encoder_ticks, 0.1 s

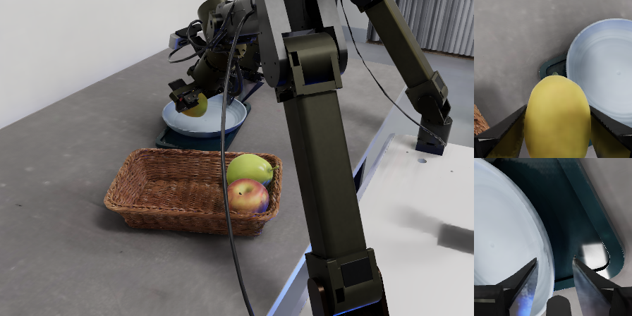R joints -3 127 99 -53 -25 20, 459 -249 34, 13 42 -90, -33 -84 -44, 32. L joints -41 121 102 -36 -18 -25, 438 -21 125, 59 -14 -80, -20 -98 3, 51. Camera -61 705 545, 40 -75 -53, -88 -48 1
2019,3489,3178,1446,1762,2275,32,1576,3425,3212,1641,1844,1761,51

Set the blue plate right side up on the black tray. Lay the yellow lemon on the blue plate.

2004,3399,3130,1421,1771,2307,32,1587,3508,3300,1693,1922,1903,11
